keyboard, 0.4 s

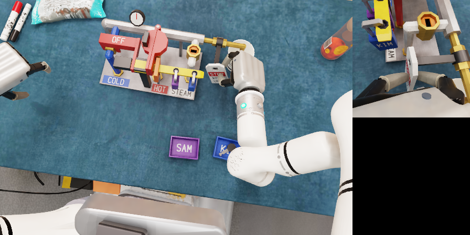R 116 647 275, -60 76 24, 31 -6 95, 7, tips -4 81 122, -2 114 128, -9 86 77, -27 85 72, -46 91 69. L -338 566 217, 15 98 14, 70 -20 68, 68, tips -2 54 136, -1 141 144, 10 86 85, 28 87 81, 46 93 78. Camera 755, -1 97 22, 100 1 0

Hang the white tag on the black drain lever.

R> w2 x7 L> z7
